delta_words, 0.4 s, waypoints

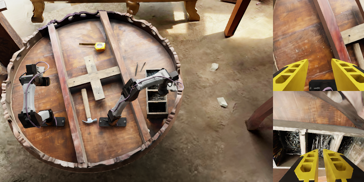R 185 1543 758, 1 100 -3, 18 -3 -98, 10. L -645 1450 802, 0 89 45, 100 0 -1, 49. Camera 1670, 0 89 45, 100 0 0

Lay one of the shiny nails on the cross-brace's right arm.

R left 6 down 10 near 8 tipnear 2 tipleft 1 close 1 L up 1 ccw 1 open 1
